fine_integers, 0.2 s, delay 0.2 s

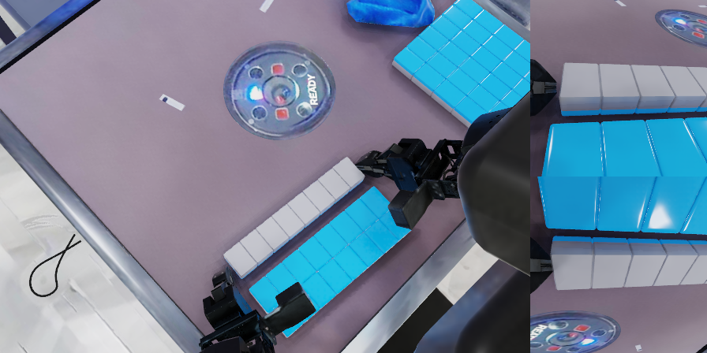R 289 -187 20, 68 29 -67, 71 -4 71, 0. L 304 148 20, 66 -34 -67, -71 3 -71, 0. Camera 138 199 972, 25 -23 -94, -67 -74 0
28921,-18740,2031,17593,19147,10557,0,30387,14790,1984,-16842,20073,-10710,0

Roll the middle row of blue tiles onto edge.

24947,-19353,2399,17594,19126,10440,0,26600,15611,2446,-16859,20052,-10649,0
